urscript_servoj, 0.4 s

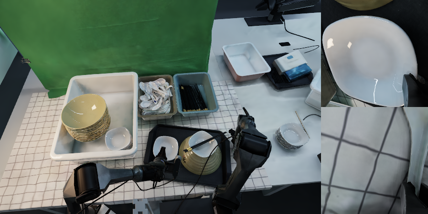R joints -27 107 -58 -8 52 52, 251 -453 18, -15 -7 -99, -93 -33 16, 12. L joints -73 109 -66 43 44 6, 207 -54 54, 51 -12 -85, -80 30 -52, 5. Camera -129 -47 990, 57 -2 -82, -7 -100 -3
servoj([-0.4736, 1.8657, -1.0146, -0.1477, 0.9147, 0.9121]) # right
rq_move(226) # right
servoj([-1.2730, 1.8995, -1.1523, 0.7535, 0.7704, 0.1067]) # left
rq_move(243) # left

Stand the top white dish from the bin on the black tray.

rq_move(255) # right
servoj([-1.1990, 1.9486, -1.2505, 0.4974, 0.8214, 0.3897]) # left
rq_move(255) # left
